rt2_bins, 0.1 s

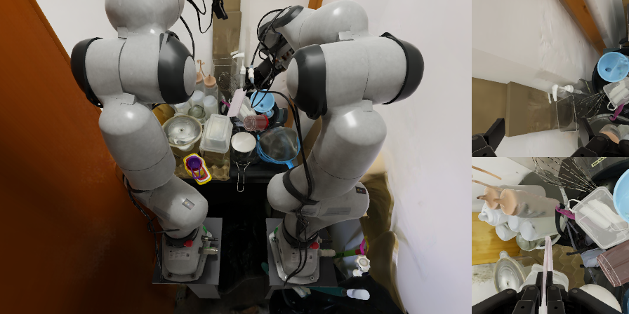R 536 -19 320, 13 63 -77, 5 -78 -63, 7. L 688 65 574, 53 -29 -80, -84 -8 -53, 89. Camera -309 -5 959, 60 3 -80, 2 -100 -2

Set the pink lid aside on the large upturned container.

0 121 123 127 155 132 133 255 128 128 128 128 128 128 0
